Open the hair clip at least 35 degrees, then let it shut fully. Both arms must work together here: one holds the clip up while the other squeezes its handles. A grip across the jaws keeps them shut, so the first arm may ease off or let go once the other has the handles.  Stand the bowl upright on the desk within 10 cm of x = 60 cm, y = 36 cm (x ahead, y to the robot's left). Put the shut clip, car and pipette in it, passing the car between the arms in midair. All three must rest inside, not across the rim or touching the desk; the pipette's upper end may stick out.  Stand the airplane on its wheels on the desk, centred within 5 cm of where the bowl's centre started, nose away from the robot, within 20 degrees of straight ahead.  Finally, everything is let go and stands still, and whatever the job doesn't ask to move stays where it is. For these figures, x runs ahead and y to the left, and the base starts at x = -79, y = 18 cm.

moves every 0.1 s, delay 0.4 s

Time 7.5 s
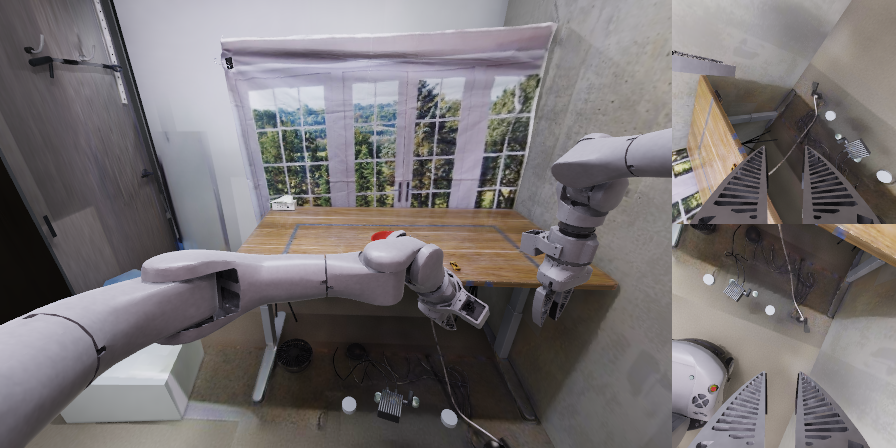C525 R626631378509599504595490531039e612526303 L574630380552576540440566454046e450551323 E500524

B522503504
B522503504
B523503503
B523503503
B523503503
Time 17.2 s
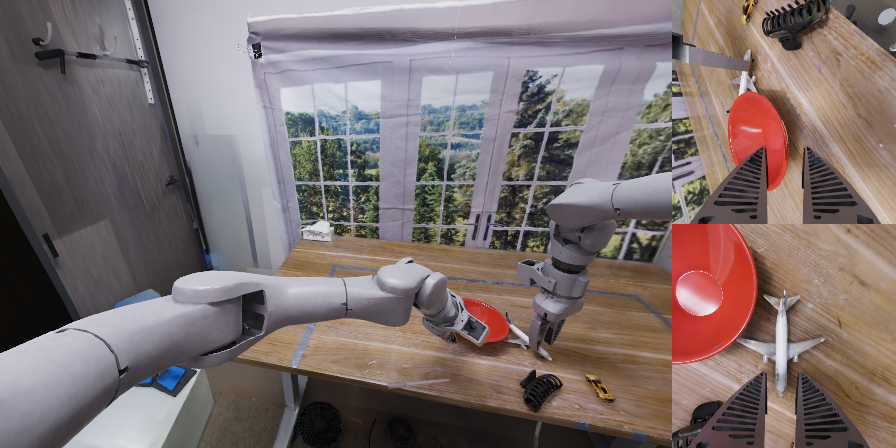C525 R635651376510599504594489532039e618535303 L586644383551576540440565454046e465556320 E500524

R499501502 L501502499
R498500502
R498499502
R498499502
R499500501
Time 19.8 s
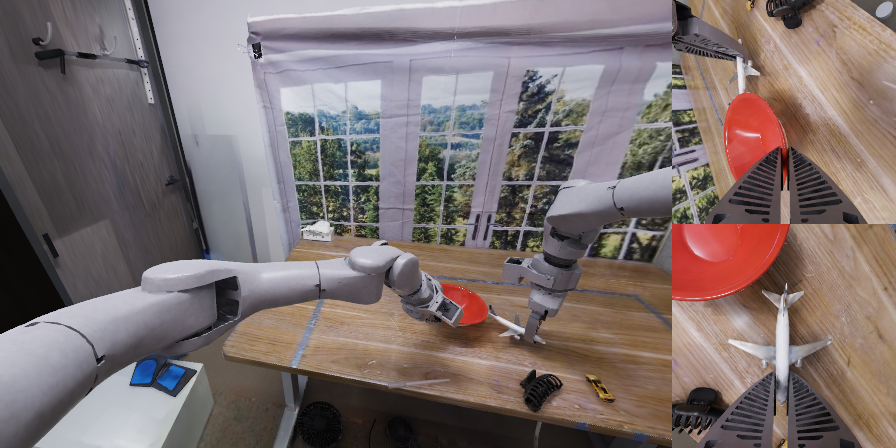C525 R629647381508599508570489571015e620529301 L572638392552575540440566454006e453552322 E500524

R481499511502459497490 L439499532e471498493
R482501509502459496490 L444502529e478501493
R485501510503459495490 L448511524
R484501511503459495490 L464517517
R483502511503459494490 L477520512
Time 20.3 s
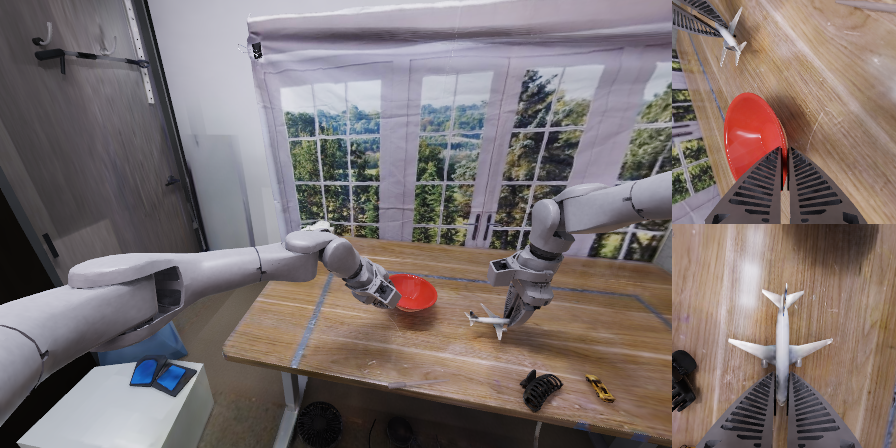C525 R620644390504599516501484599015e622526298 L543638407552575540440566455006e436549320 E500524

R482503511504459493490 L490519504
R481504510504460492490e490508512 L498514500
R481506511503463492490e488510513 L502508499
R480509512503467493490 L502507498
R484515509502476495490 L502504499
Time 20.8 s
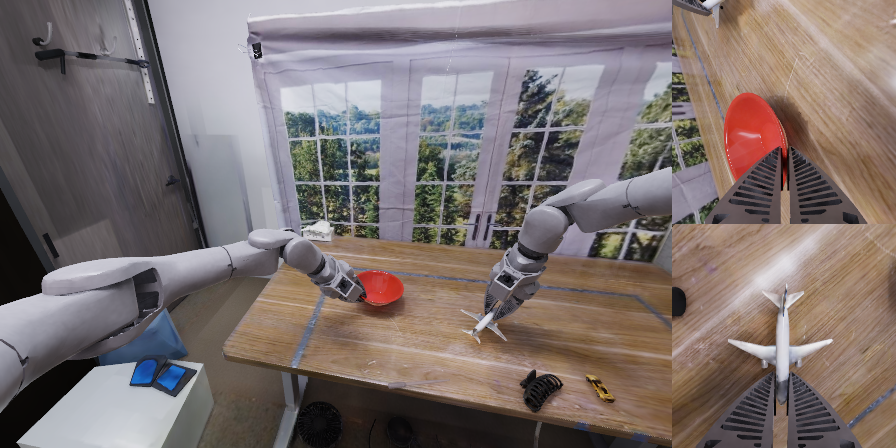C525 R612644397499597524433481572015e620527300 L524644417552575541440566454006e430550319 E500524

R486519508501485497490 L502502499
R494518503500493498490 L501501498
R498514500 L501501498
R501509501 L500502499
R501506502 L500502499
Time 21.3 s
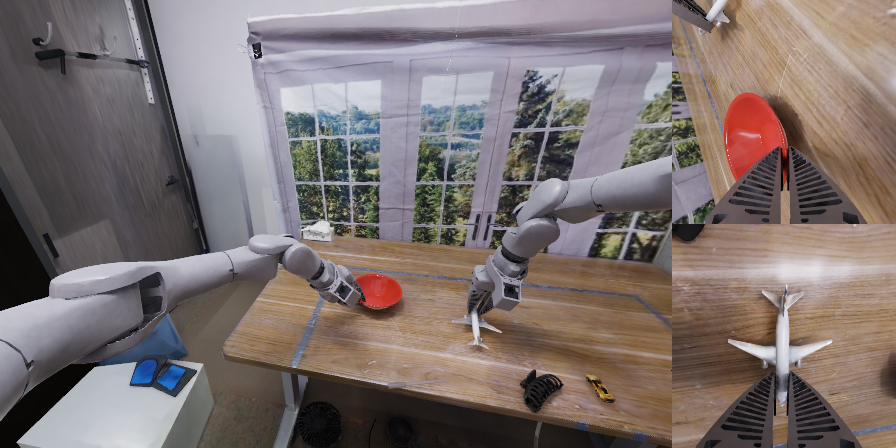C525 R604648404495596529404488524015e614531306 L524647417552575541440566454006e432551319 E500524

R501502502
R502501501
R502501501
R501501501
R501501501
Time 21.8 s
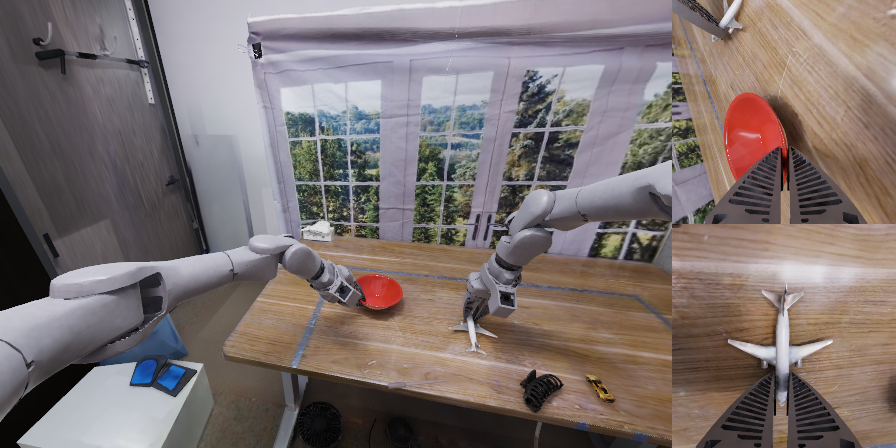C525 R602653404495596528403489520015e612534308 L524647417552575540440566454006e432551319 E500524

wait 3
R501501500500500500519 L500500499500500500534
R501500500500500500519 L500500499500500500534
R502499500500500500517 L499498500500500500525
R501496500 L497497501
R501491499 L495492498
R502487499 L494488496
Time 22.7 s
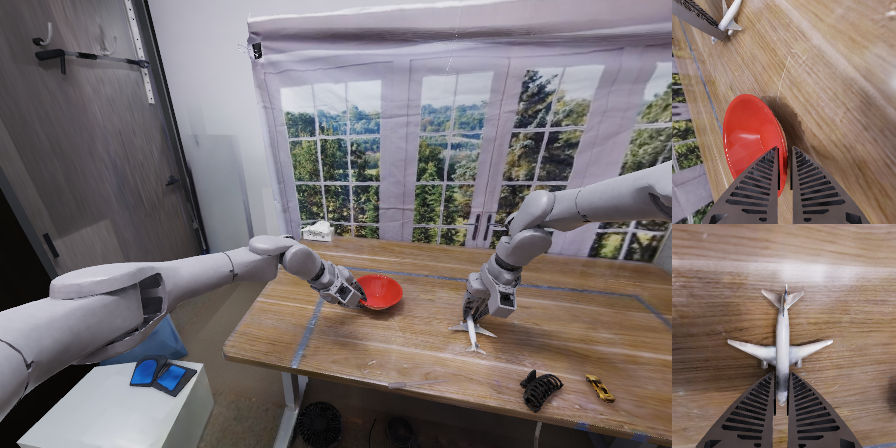C525 R602653404495596528403489520023e612534308 L524648416552575540440566454025e431552319 E500524

R508477492 L493478487497495494500
R514470485498501499500 L493470477493491489500
R528472475496501499500 L499475465485485481500
R538480465495500499500 L508480457479480474500
R545490459493500499507 L512490456475479473505
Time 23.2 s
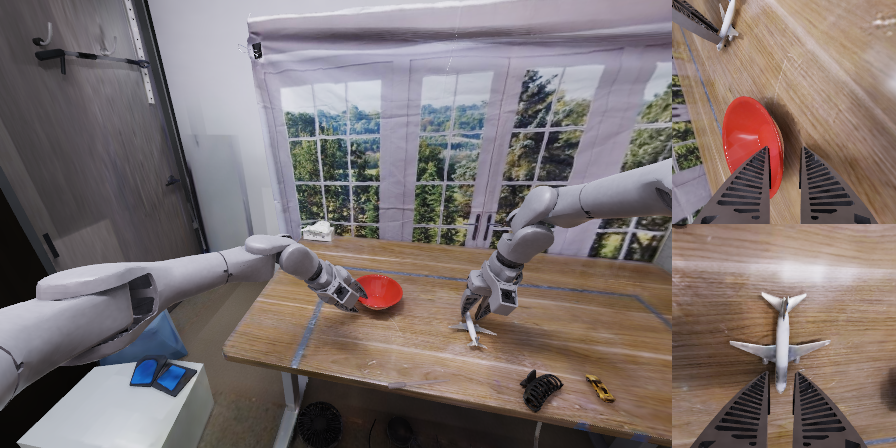C525 R603650403495596528403489520031e613532307 L523645413553575540441566453039e427552317 E500524

R544494459492500500507 L513495458473480473505
R546498458492501499507 L515495459472481474505
R547499458491501499500e509507490 L516496459471483474500e484529472
R546499459491501500505e507509493 L516496461473486477500e488527474
R545503456491501500500 L516501460475489481500
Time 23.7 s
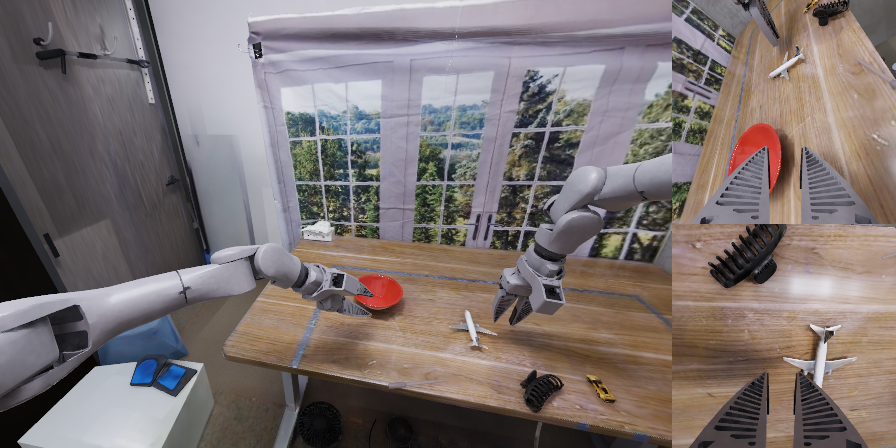C525 R619642387497598519402493520035e620525300 L528633395570562535486560421042e410557305 E500524

R541503459493501499500 L514499466481492486500
R535501465494501499500 L511497472485494489500
R527499474496501500500 L507498481491497493500
R522500479 L504499488495498497500
R515501484 L502497496
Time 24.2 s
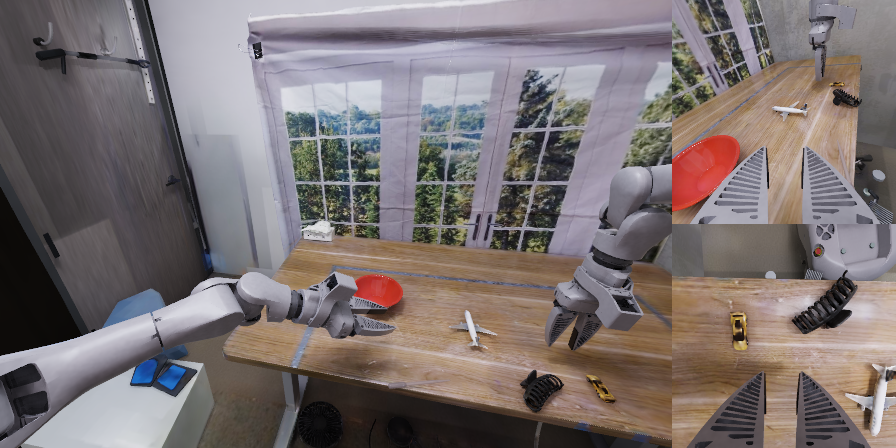C525 R642642367499600505402498520042e624528296 L537628376584545529525515404045e404568294 E500524

R509499492499501500500 L500498499
R504498498e500503500 L499498501
R502499497 L499498502
R500500497 L499497502
R500500497 L499497502
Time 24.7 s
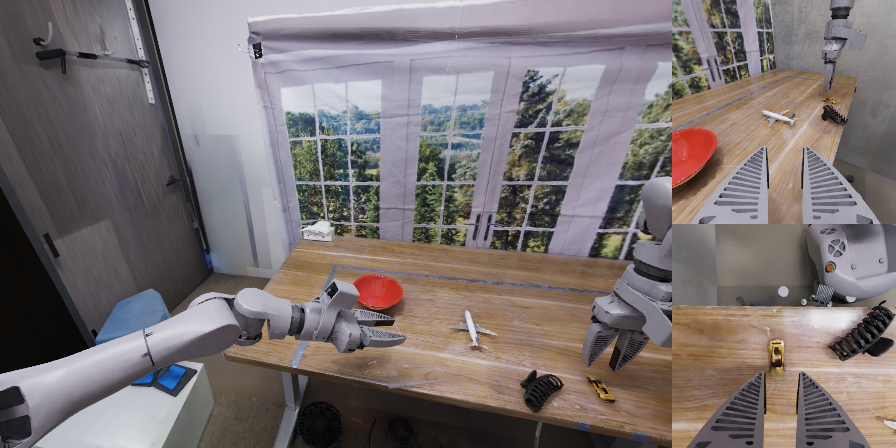C525 R654643356499600500402499521042e626528292 L540628369587541528530500405045e402571291 E500524

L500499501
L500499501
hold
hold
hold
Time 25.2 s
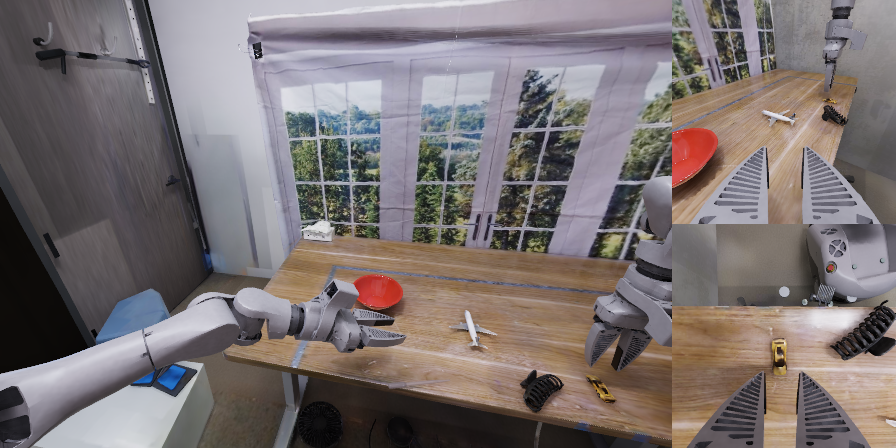C525 R654643355500600500402500521042e626529293 L539628369587541528531500405045e402571290 E500524

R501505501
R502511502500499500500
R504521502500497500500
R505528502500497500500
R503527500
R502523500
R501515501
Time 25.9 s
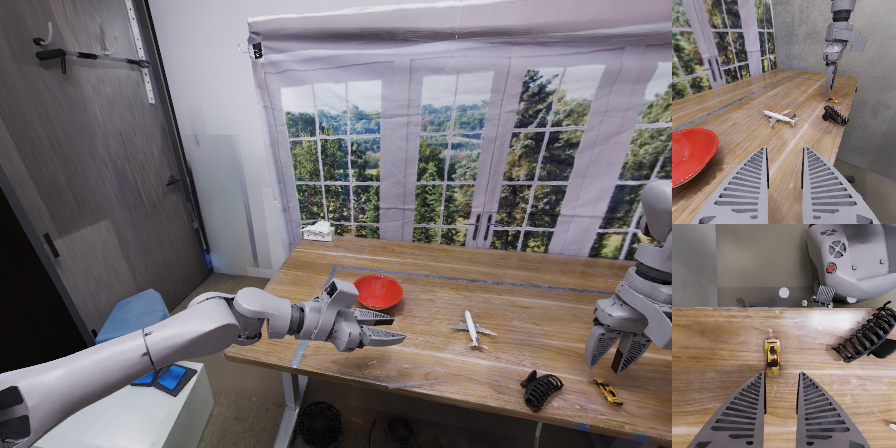C525 R655645355499600499402500521042e626531293 L539627369587541528531500405045e402570290 E500524

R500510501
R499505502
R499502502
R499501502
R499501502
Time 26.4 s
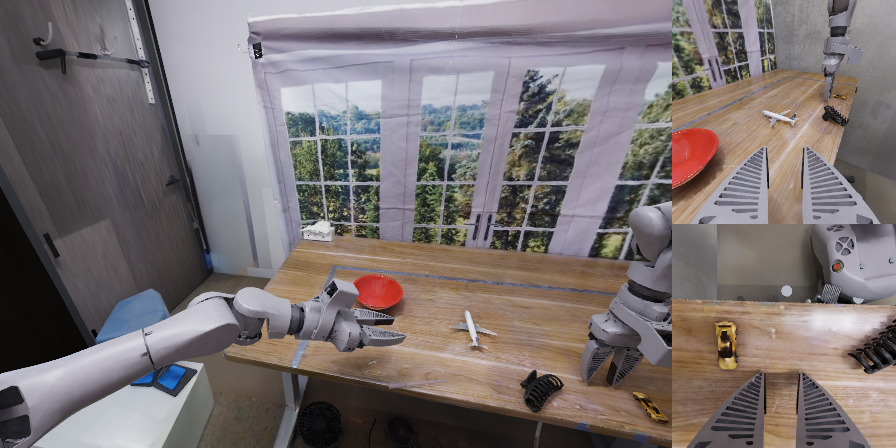C525 R656655355500600499402500519042e625537295 L539627369587541528531500405045e402570291 E500524

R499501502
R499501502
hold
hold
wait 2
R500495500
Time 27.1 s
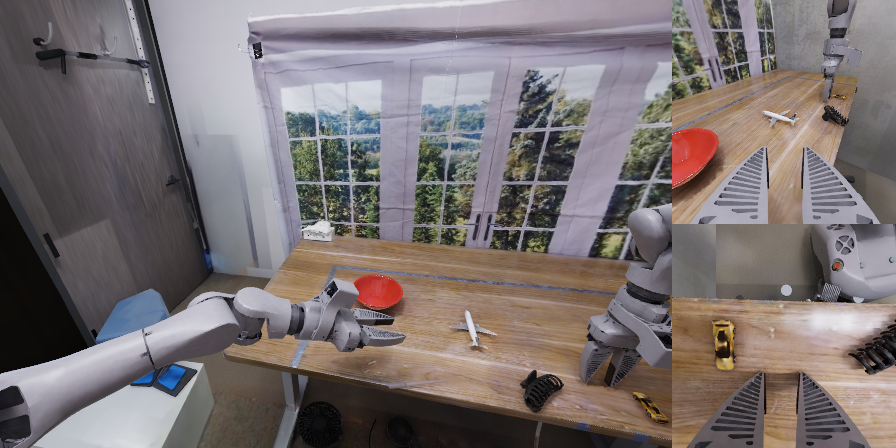C525 R656656355500600499402500519042e625537295 L539627369587541528531500405045e402570291 E500524

R500491500
R508481496
R516474490
R528476482500500500500
R538480476501499500500
R537496479
R529508485e507515489
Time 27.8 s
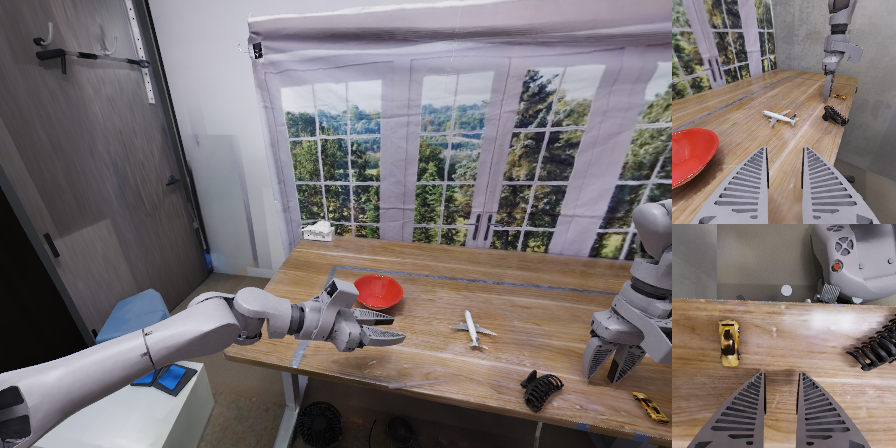C525 R657652355499600499402500518042e626535294 L539627369587541528531500405045e402570291 E500524

R518518489e503521495
R507524491
R504520494
R503515497
R501508499
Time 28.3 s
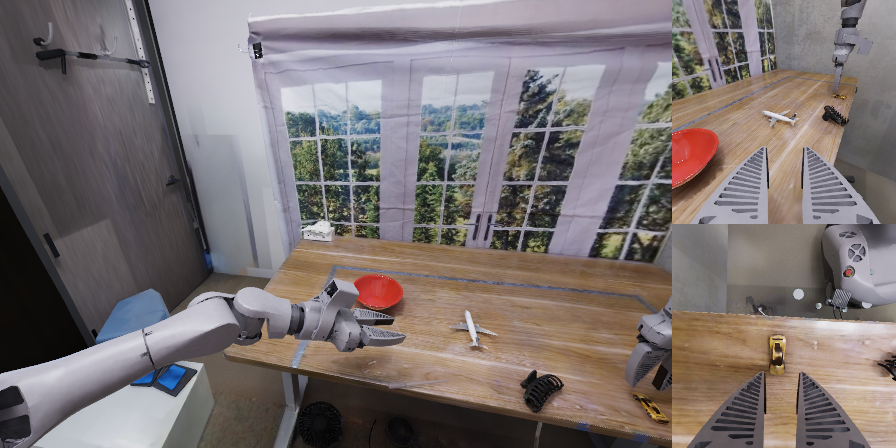C525 R672648347499600501401499517042e629535288 L539627369587541528531500405045e402570291 E500524

R500504500
R500501501
hold
hold
hold
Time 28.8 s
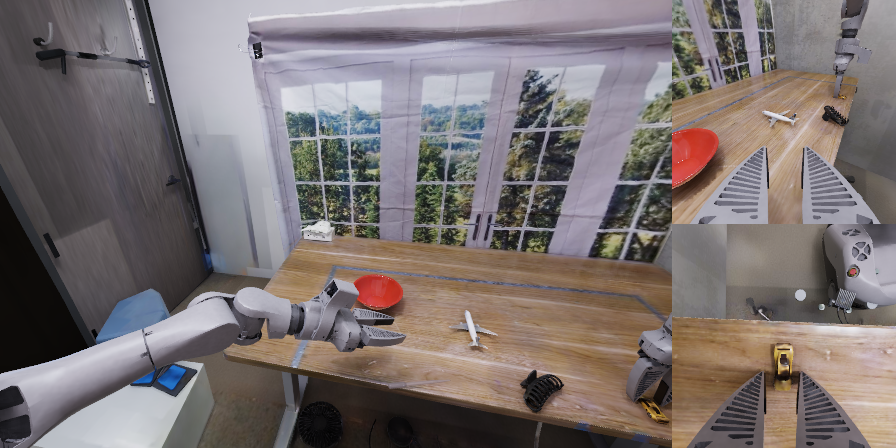C525 R673656344500600500402500518042e629541288 L539627369587541528531500405045e402570291 E500524

R499501501500500500496
hold
R501502500500500499460
R501501500500500499461
R500501499500500500477
R500500499500500500477
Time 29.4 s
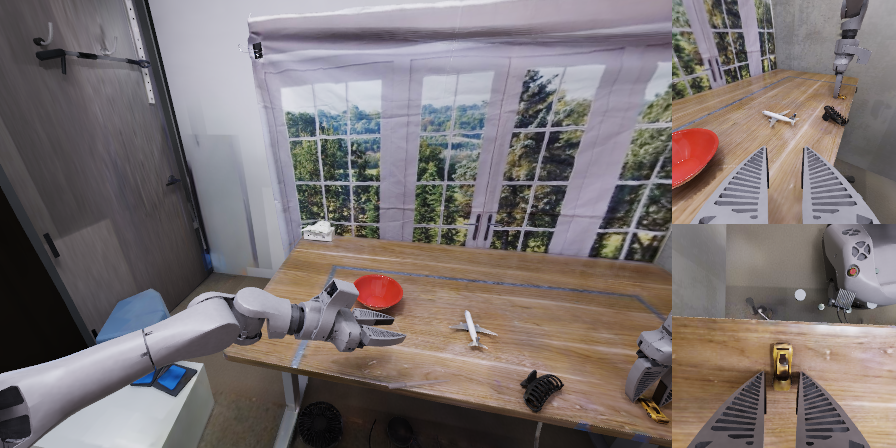C525 R673656345499600500402499518040e629541289 L539627369587541528531500405045e402570291 E500524

R500494499500500500477
R500489499
R494476499499502500490
R486467501499504500490
R463469509499509501490
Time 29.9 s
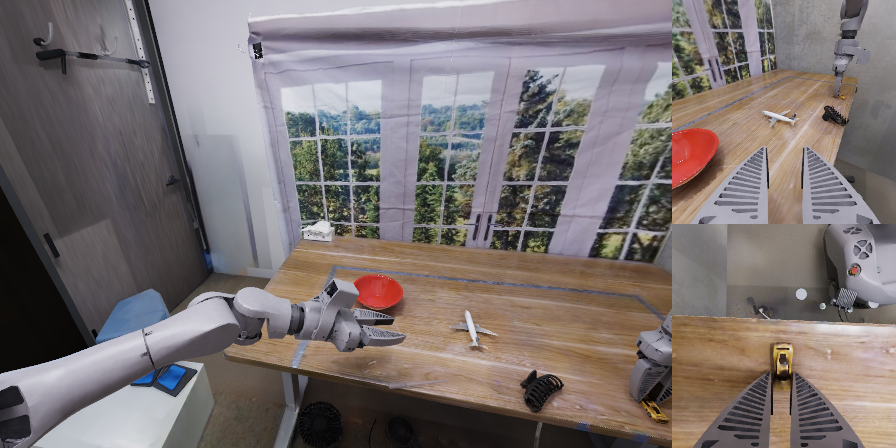C525 R673656345500600500402500517023e629540288 L539627369587541528531500405045e402570291 E500524

R445476514499513502490
R437485512498515503490
R437491510498516503490
R432492513497519503490
R427492516497522502490
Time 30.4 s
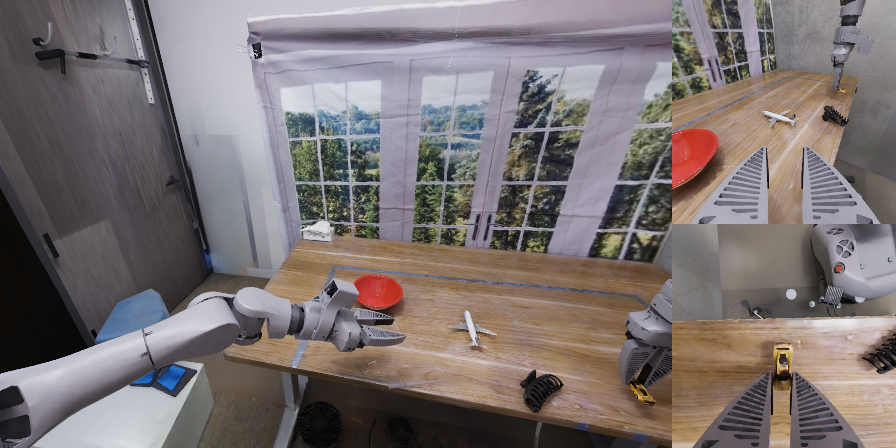C525 R662645349499600500404499527023e630533287 L539627369587541528531500405045e402570291 E500524

R422490518496525502490e499482500
R418489517495527503490
R420491513494527503490
R429493514495524501490
R437495515496520500490e489496516
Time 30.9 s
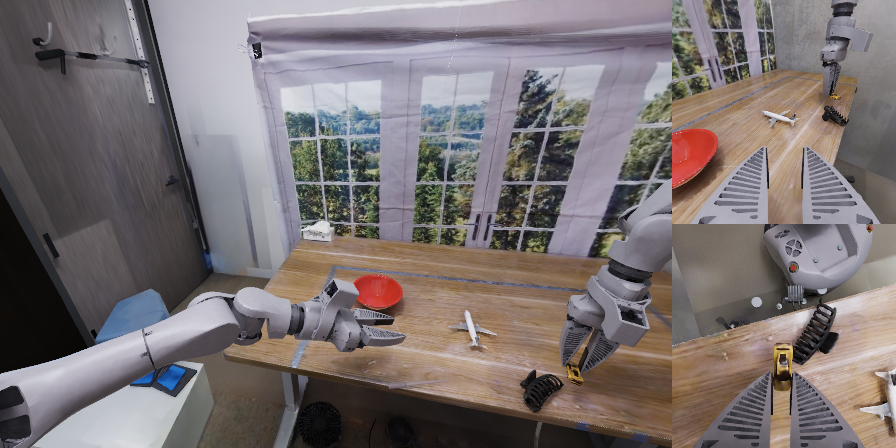C525 R633642357494600500414495551023e630529287 L539627369587541528531500405045e402570291 E500524

R438495517497518501490e486500519
R439500512496518502490
R439499512495516500490
R445499511496513500490
R453500509497509500490
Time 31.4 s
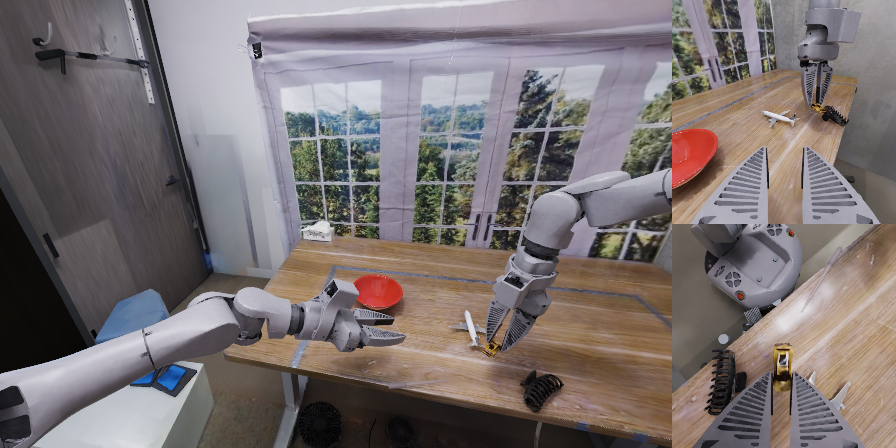C525 R595638366487599497443495582023e625523293 L539627369587541528531500405045e402570291 E500524

R464501507498506500490
R470500507499505499490
R481501505499503499490
R488500503
R496501500
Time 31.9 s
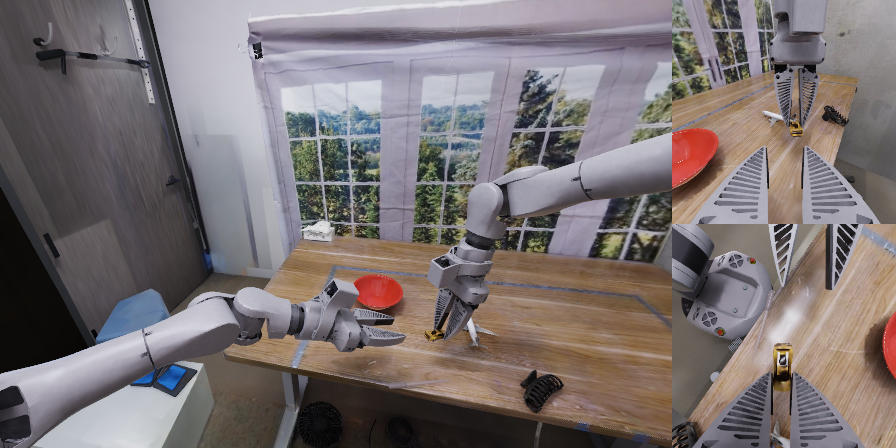C525 R567636373483598495465499594023e615521304 L539627369587541528531500405045e402570291 E500524

hold
hold
hold
L504501501
L507503502
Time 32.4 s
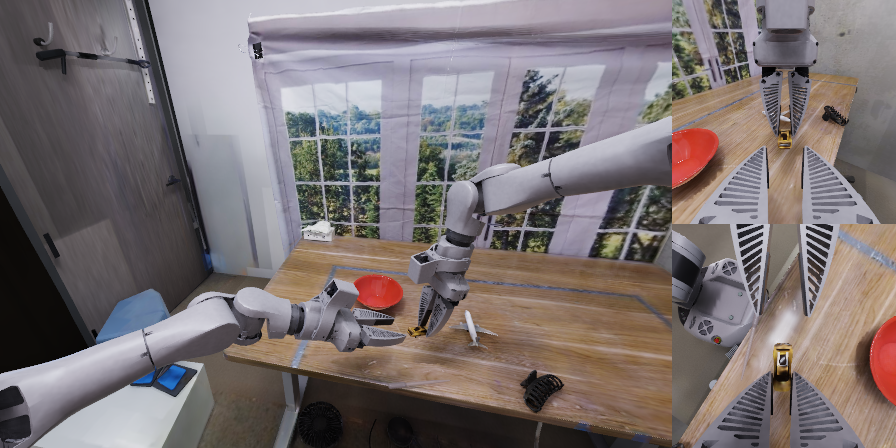C525 R559636375483598495468500595023e610521308 L539627369587541528531500405045e402571291 E500524

L515508505501500499500
L522511508
L524508507
L521506507
L516506506
L514505505
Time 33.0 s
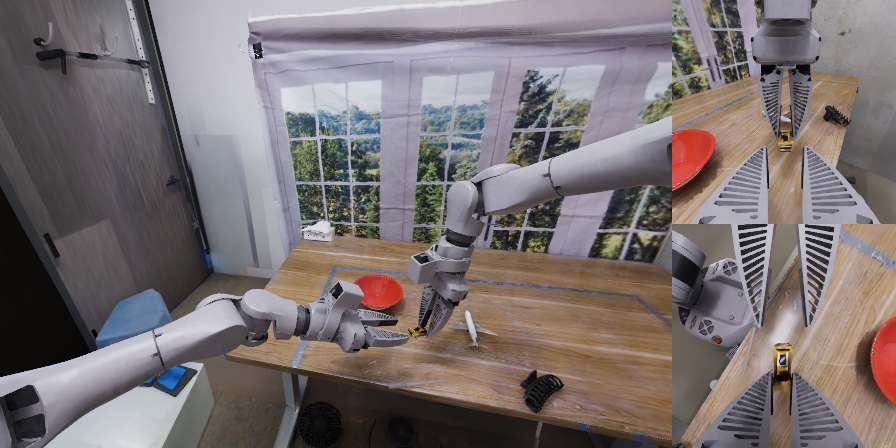C525 R559636375483598495468500595023e610521308 L543630370587541528531501405045e405573292 E500524

L509502504
L506501503
L503501502501499500495
L501502501501499500495
L501502499500500500460
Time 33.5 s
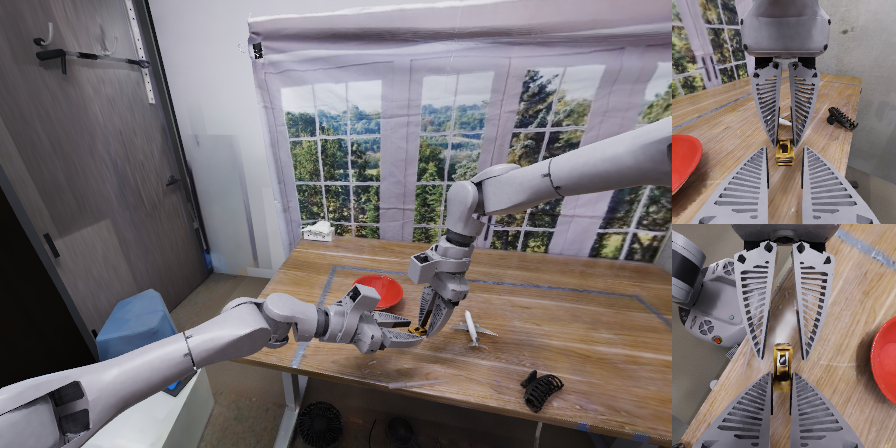C525 R559636375483598495468500595023e610521308 L552633373587540528531500405045e412577297 E500524

L501501499500500500460
L500501500500500500476
L500501500500500500476
L500501500500500500476
hold
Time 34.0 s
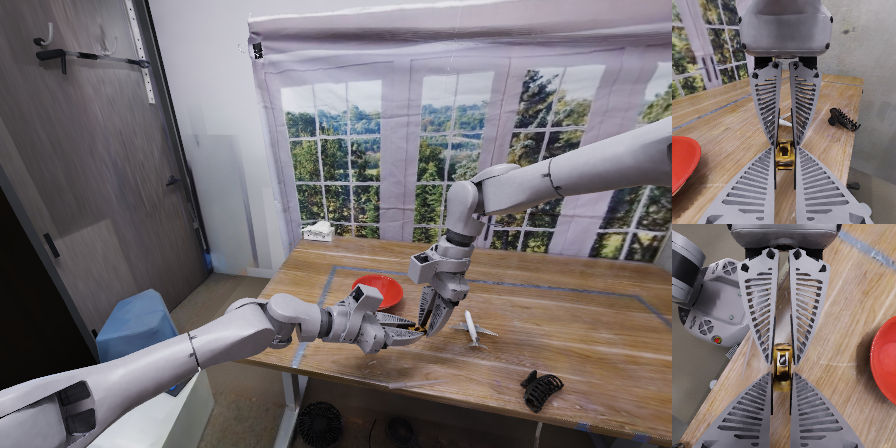C525 R559636375483598495468500595023e610521308 L553633373587540529531501405025e413577297 E500524

R500500500500501500522
R500500500500501500522
R500498500500501500520
R499496500
R500492501 L497495499
R501489502 L494490499
R499481497 L488485514498497502490
R496474492501503500500 L483484528495494505490
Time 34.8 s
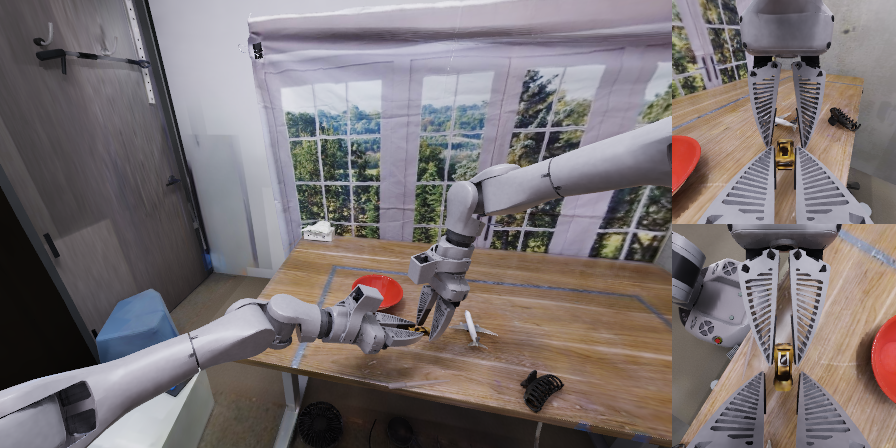C525 R559636374484598494469500595042e610521308 L553633373587540529531501405024e413577297 E500524

R489488478501509498495 L480487546490487510490
R483505467501513497494 L479492557486481514490
R485515465501512497491 L483494557486477515490
R488517470501511497500 L486494555488475515490e552491533
R491515477501509498500 L489499552490473514490e563496529
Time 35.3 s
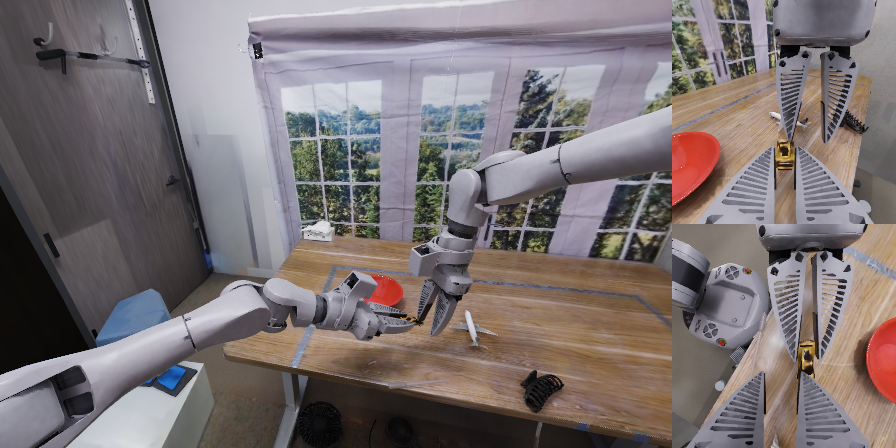C525 R557629371484599495472500596042e611517306 L547630381582546532538497408024e414573300 E500524

R492511482501506498500 L493504549490471512490
R494508488500503499500 L497517540493475509490
R496505492 L501527531496479507490
R497502497 L501531519499486504490
L505529506500493501490
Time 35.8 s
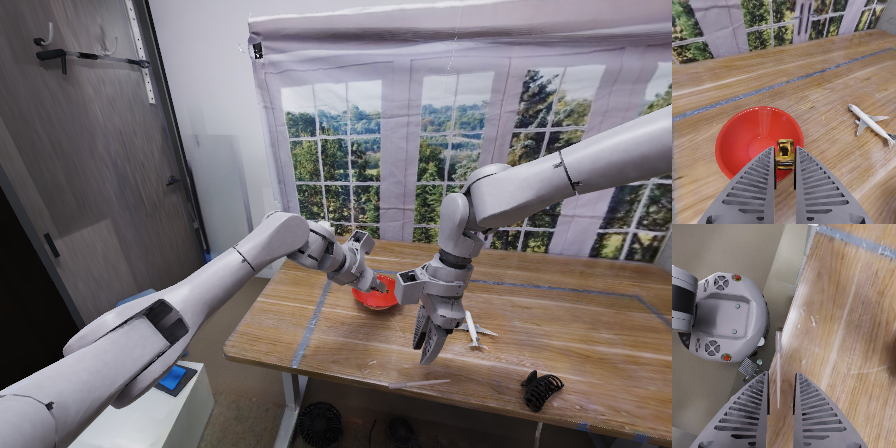C525 R550636356487599499491500600033e612513304 L534630412546573551578495438024e434567314 E500524

L503523500
L502516499
L502509499
L502506499
L502503499e500496501
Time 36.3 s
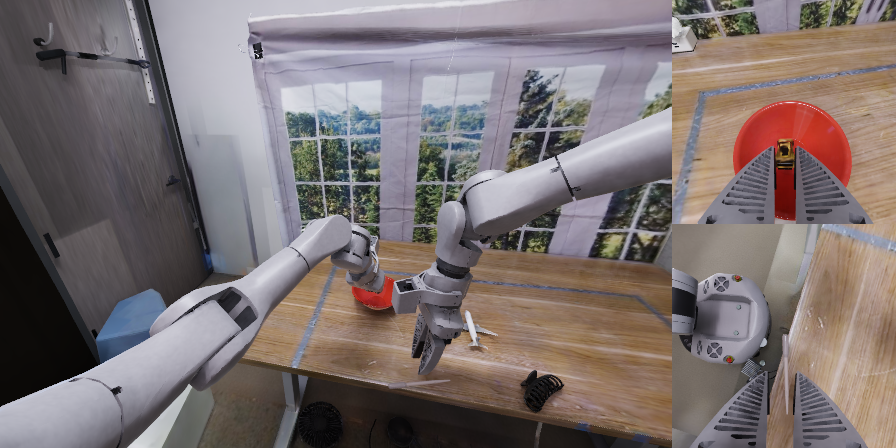C525 R549638353488599499492500600033e612514305 L533643424524578558592501461024e454566318 E500524

Le500496502
L497497503
L499498502
L500498502
hold
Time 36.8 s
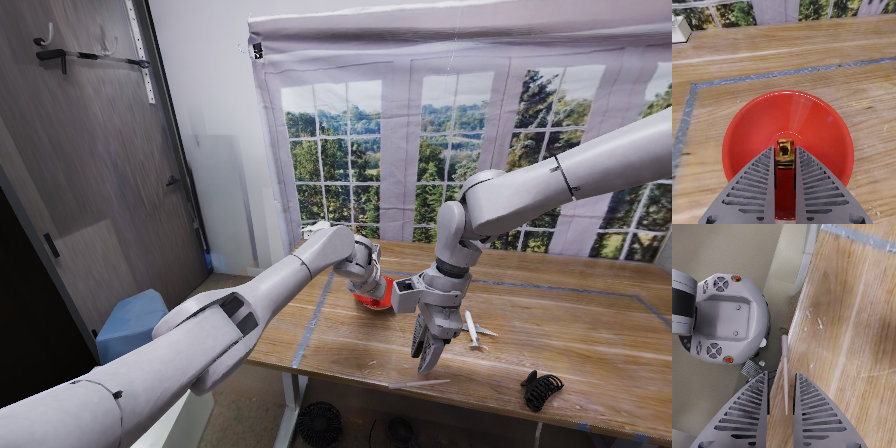C525 R549638354488599499492500600033e612514305 L534647423524579557592500461024e455566318 E500524

hold
hold
hold
hold
hold
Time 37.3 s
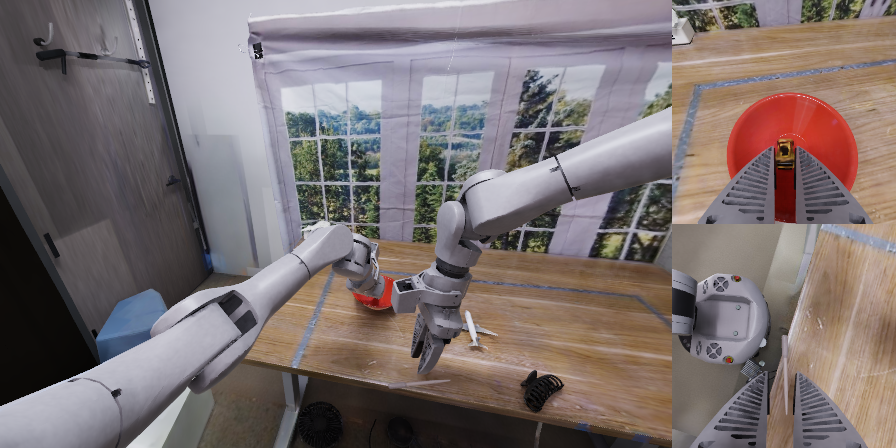C525 R549638354488599499492500600033e612514305 L533646424524578557592500462024e455566318 E500524

L500500499500500500514
L500500499500500500513
L500499499500500500512
L499498499
L498493497
L498489495
R496503501 L492481490502507503500
R491506501 L487474485505513505500
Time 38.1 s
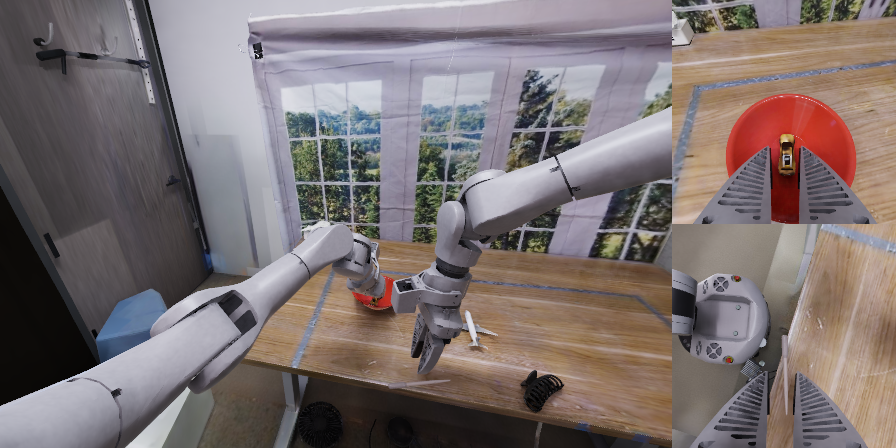C525 R549638354488599499492500600033e612514305 L533646424524578558592500461035e454566318 E500524

R483517501 L475475482510524509510
R477526501500498500500 L469481479514533512510e426476491
R483531499 L458484484519534514511
R490531498 L457479491522533512507
R493525498 L460481488523532512510
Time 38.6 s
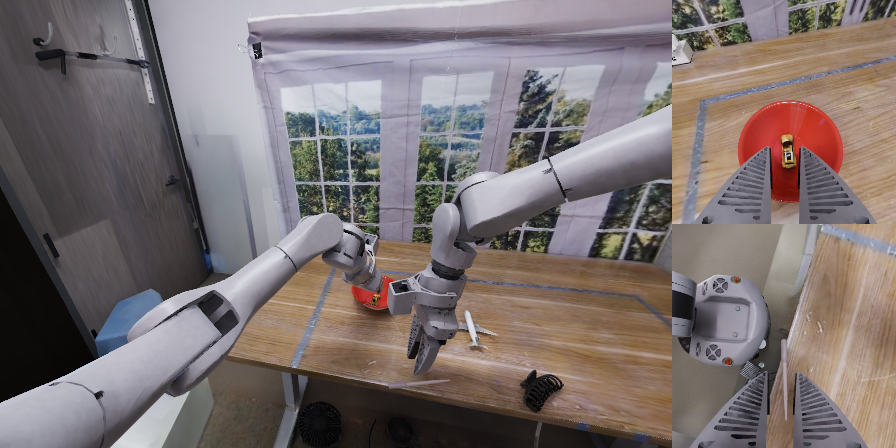C525 R546640354487599499492500600033e610515306 L531637419529576558586506449037e444565317 E500524

R495521498 L460481487524530512507
R497514500e501514502 L464484486521525510508
R498508500e502511500 L467487486518519508505
R502505500 L476491489512512505500
R502502501 L484496491506507503500
